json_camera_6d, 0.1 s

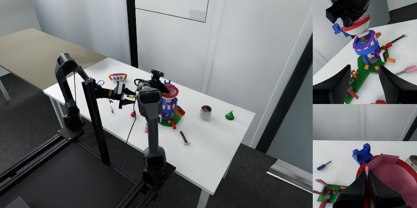R 42 -102 1270, 51 -4 86, 80 39 -46, 5. L -140 -37 1283, 96 17 22, -5 88 -47, 51. Camera 948, 1 -77 -63
{"right": {"position": [0.042, -0.102, 1.270], "rotation": [0.315, -0.922, -0.226, 0.799, 0.386, -0.461], "gripper": 0.005}, "left": {"position": [-0.140, -0.037, 1.283], "rotation": [0.275, -0.436, -0.857, -0.045, 0.884, -0.465], "gripper": 0.051}}

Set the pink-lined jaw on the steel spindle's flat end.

{"right": {"position": [0.042, -0.097, 1.275], "rotation": [0.316, -0.921, -0.229, 0.799, 0.388, -0.459], "gripper": 0.000}, "left": {"position": [-0.140, -0.037, 1.283], "rotation": [0.276, -0.437, -0.856, -0.044, 0.884, -0.466], "gripper": 0.049}}
